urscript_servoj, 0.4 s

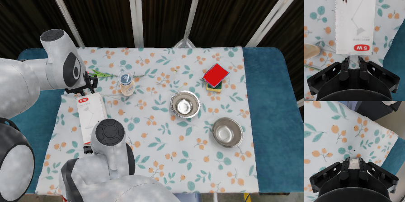R joints 61 17 -6 -136 40 163 133, 318 195 73, -1 29 -96, -35 90 27, 30. L joints 4 25 2 -118 -4 137 121, 560 302 62, -11 -4 -99, -39 92 0, 30. Camera 224 -1 843, 37 2 -93, 7 -100 1
servoj([1.0674, 0.2933, -0.0969, -2.3766, 0.7039, 2.8383, 2.3215]) # right
rq_move(166) # right
servoj([0.0674, 0.4414, 0.0342, -2.0587, -0.0726, 2.3827, 2.1050]) # left
rq_move(165) # left

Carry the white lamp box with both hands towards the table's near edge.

servoj([1.0344, 0.3222, -0.0685, -2.3542, 0.7205, 2.8469, 2.2765]) # right
servoj([0.0663, 0.4268, 0.0351, -2.0842, -0.0727, 2.4045, 2.1009]) # left
